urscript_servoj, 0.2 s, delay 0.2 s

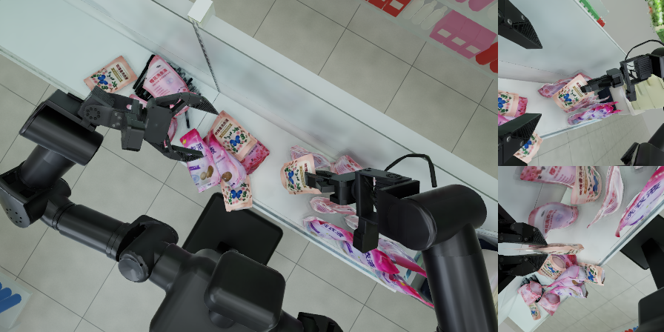R joints 29 -152 -54 -85 24 -75 -2, 375 -35 258, -2 48 -88, -64 67 38, 15. L joints 55 79 101 -129 67 29 -67, 329 223 350, 32 -82 -48, -90 -11 -43, 103. Camera 265 93 989, 7 4 -100, 51 -86 0
servoj([0.5021, -2.6587, -0.9375, -1.4794, 0.4157, -1.3044, -0.0387]) # right
rq_move(218) # right
servoj([0.9607, 1.3707, 1.7604, -2.2535, 1.1616, 0.5073, -1.1748]) # left
rq_move(0) # left

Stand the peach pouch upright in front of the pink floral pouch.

servoj([0.5845, -2.6414, -1.0815, -1.5304, 0.7634, -1.3068, -0.2619]) # right
rq_move(255) # right
